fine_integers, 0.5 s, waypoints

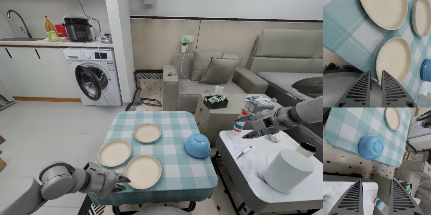R 547 -402 260, 58 21 -79, 74 27 61, 78. L 373 182 50, 37 -41 -84, 58 -60 55, 29. Base. Camera 44 21 713, 84 -1 -55, -1 -100 2
54738,-40158,26024,15315,21781,7477,7811,37295,18187,4952,23940,9666,2627,2937,0,0,0

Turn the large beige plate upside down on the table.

54723,-40161,25997,15316,21781,7477,7986,39322,17573,2345,24178,9786,2712,0,0,0,-1
